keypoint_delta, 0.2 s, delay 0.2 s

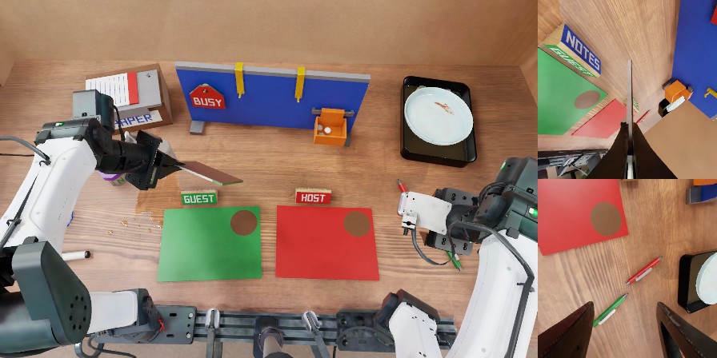R 309 612 224, -8 90 42, 25 -39 89, 54. L -186 627 349, 60 75 28, 33 -55 77, 5. Camera 799, 1 89 45, 100 -1 0

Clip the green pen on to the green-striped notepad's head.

R606539467446488496513517480 L560506494499520442496509449
